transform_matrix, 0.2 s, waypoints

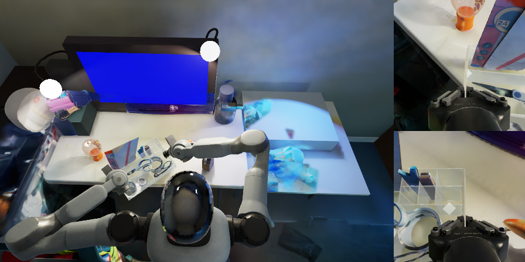R 506 171 54, 42 39 -82, 64 -76 -3, 4. L 314 425 59, 36 34 -87, 72 -70 3, 5. Camera -188 -30 1277, 57 1 -82, 3 -100 0
right matrix: 0.639 0.645 0.419 0.506 0.516 -0.764 0.388 0.171 0.570 -0.032 -0.821 0.054; gripper: 0.004
left matrix: 0.593 0.718 0.365 0.314 0.634 -0.695 0.338 0.425 0.496 0.031 -0.868 0.059; gripper: 0.005

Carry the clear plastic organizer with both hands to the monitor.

right matrix: 0.632 0.643 0.433 0.510 0.513 -0.765 0.388 0.171 0.581 -0.023 -0.814 0.075; gripper: 0.000
left matrix: 0.582 0.718 0.381 0.318 0.632 -0.695 0.344 0.427 0.512 0.040 -0.858 0.077; gripper: 0.000
